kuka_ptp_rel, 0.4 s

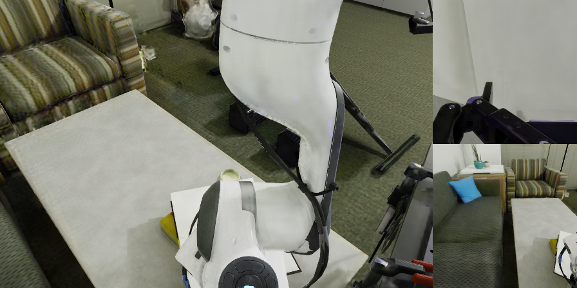R joints 17 63 10 -112 -108 141 81, 441 173 106, 39 -36 -85, -59 62 -53, 89. Camera 236 446 756, 45 -60 -66, -80 -60 0

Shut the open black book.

PTP_REL {A1 -4.89, A2 -9.80, A3 -0.83, A4 -4.25, A5 3.58, A6 3.56, A7 -9.48}
